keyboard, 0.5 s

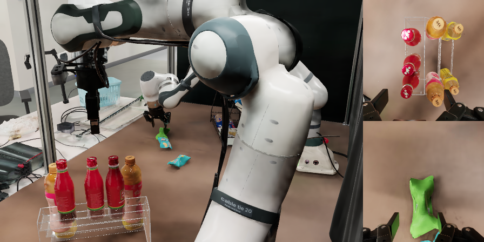R -115 699 1856, 11 88 47, 98 -1 -22, 62. L -232 364 948, 0 100 0, -21 0 98, 87. Camera 777, 0 34 94, 100 0 0

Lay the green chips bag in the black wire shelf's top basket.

R> f2 w1 L> x1
